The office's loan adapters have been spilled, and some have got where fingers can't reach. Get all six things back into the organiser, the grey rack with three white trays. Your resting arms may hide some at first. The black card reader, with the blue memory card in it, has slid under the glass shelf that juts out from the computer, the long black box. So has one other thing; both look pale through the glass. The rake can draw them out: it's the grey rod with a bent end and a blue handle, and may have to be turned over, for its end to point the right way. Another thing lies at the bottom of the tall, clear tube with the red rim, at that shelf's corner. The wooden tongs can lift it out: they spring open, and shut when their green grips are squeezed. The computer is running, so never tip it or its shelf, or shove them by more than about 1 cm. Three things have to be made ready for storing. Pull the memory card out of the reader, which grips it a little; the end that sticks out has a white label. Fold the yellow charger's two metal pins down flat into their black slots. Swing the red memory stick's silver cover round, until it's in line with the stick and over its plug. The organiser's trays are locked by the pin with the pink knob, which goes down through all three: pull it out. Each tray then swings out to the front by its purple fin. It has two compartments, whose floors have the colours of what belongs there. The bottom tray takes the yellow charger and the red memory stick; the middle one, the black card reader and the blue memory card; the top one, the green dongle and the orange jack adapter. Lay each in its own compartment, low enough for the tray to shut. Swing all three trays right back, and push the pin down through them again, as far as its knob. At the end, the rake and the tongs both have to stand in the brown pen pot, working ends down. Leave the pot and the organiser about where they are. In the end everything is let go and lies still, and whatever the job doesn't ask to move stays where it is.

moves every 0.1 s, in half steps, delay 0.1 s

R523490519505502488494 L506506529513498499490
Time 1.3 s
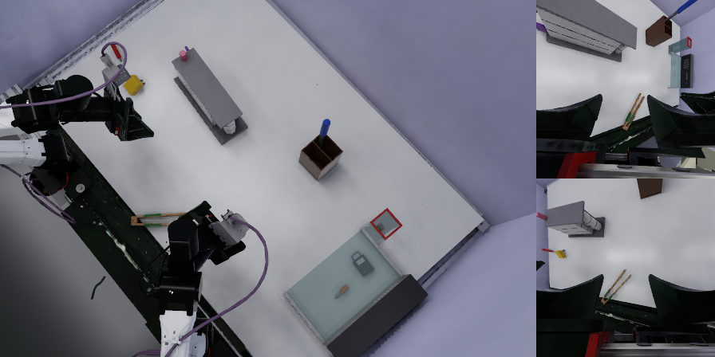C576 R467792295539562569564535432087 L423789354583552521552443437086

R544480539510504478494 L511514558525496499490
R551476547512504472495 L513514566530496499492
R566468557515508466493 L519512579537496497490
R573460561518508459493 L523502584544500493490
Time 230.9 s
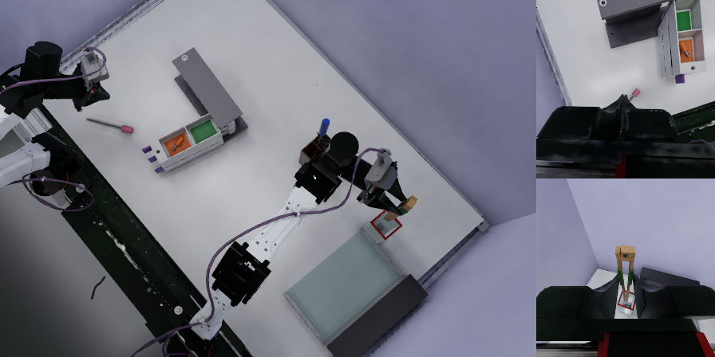C576 R572767299585500447447496415025 L395797375570565528538499407000

R498468480508506493490
R498468480508506493490
R498472480507506496490
R498474480507506496490
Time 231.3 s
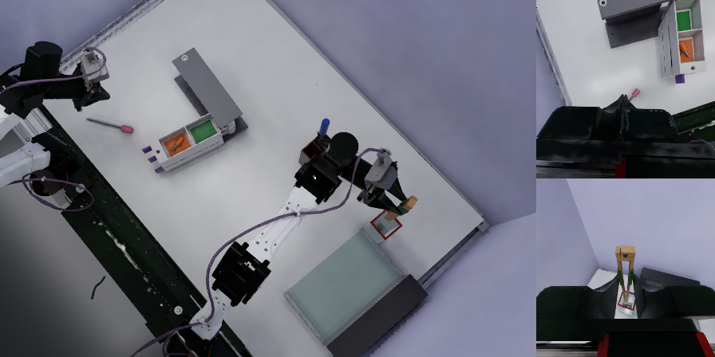C576 R572766299585500447447497415025 L395797375570565528538499407000

R498474480507506496490
R498468480508506493490
R498466480508506493490
R498466480508506493490
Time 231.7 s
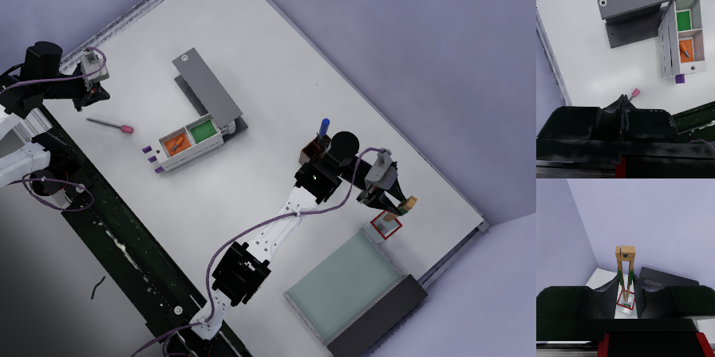C576 R572767299585501447447496415025 L395797375570565528538499407000

R498470480508506493490
R498470480506506494490
R498470480506506494490
R498472480507506496490
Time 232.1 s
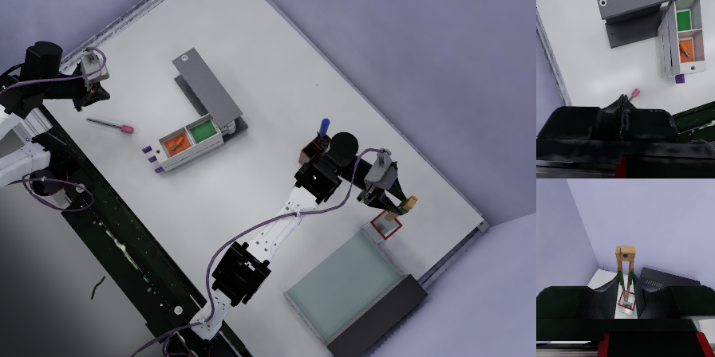C576 R572766299585500447447497415025 L395797375570565528538499407000

R498476480505506497490
R498476480505506497490
R498470480506506494490
R498470480508506493490
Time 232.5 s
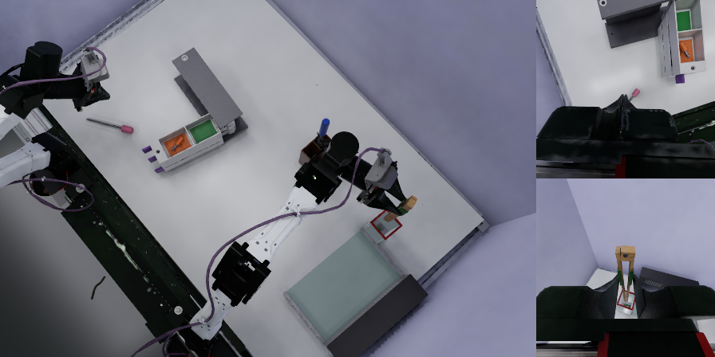C576 R572767299585500447447496415025 L395797375570565528538499407000

R498470480508506493490
R498472480507506496490
R498474480507506496490
R498474480505506497490
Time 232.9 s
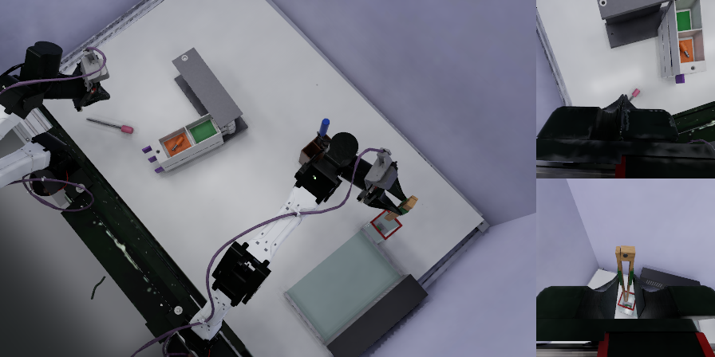C576 R572767299585500447447497415025 L395797375570565528538499407000

R498470480508506493490
R498468480508506493490
R498468480509506492490
R498470480506506494490
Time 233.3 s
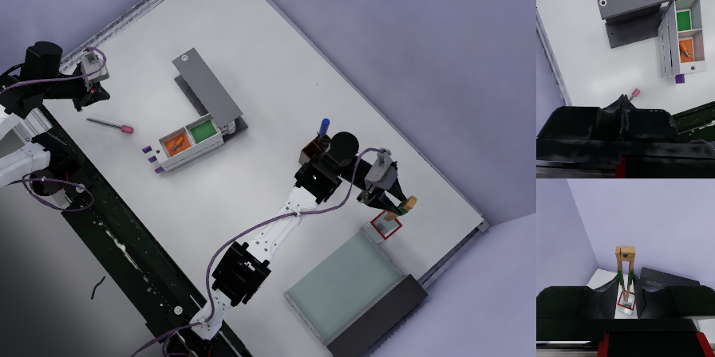C576 R572767299585500447447497415025 L395797375570565528538499407000

R498472480506506494490
R498472480507506496490
R498476480505506497490
R498476480505506497490
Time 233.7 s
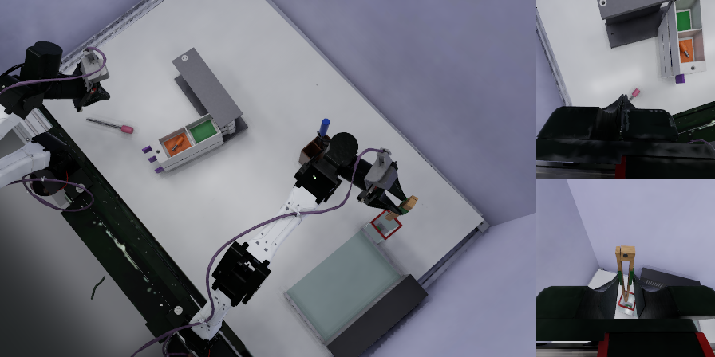C576 R572766299585500447447497415025 L395797375570565528538499407000

R498472480506506494490
R498470480508506493490
R498470480508506493490
R498474480507506496490
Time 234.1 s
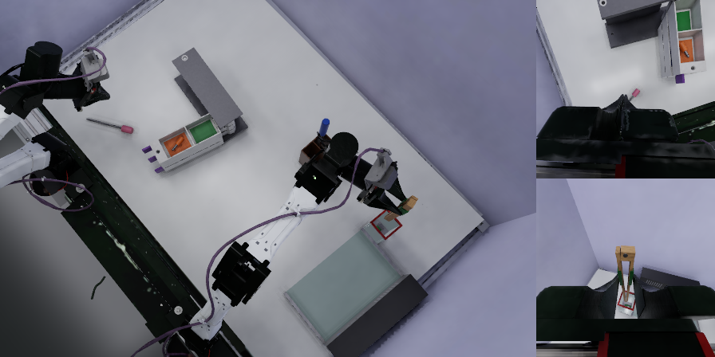C576 R572766299585500447447497415025 L395797375570565528538499407000

R498474480505506497490
R498474480505506497490
R498470480506506494490
R498468480508506493490
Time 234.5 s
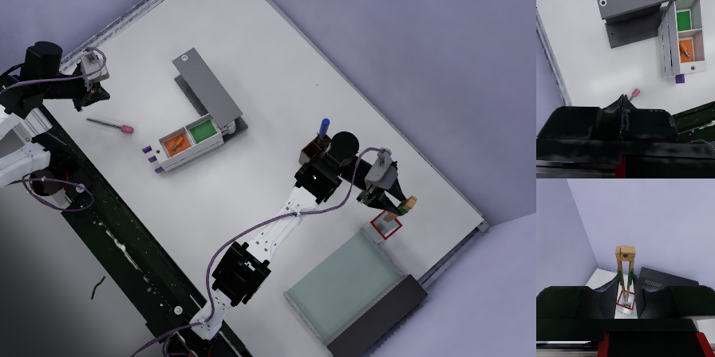C576 R572767299585500447447496415025 L395797375570565528538499407000

R498468480509506492490
R498472480508506493490
R498472480507492496490
R499472482507476496490
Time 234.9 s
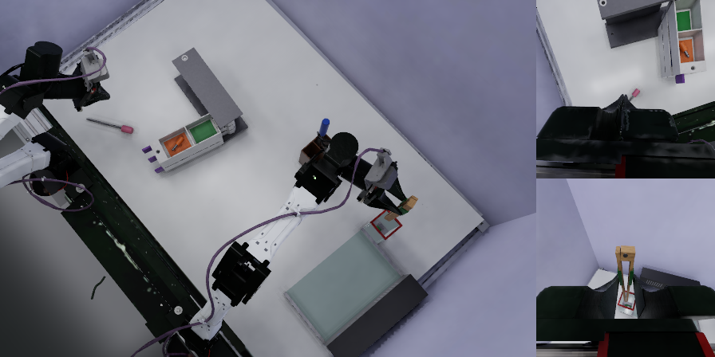C576 R572767299585500447447497415025 L395797375570565528538499407000

R499470482505462497490
R500452484509452492490
R502438487515448489490
R504436495518446487490
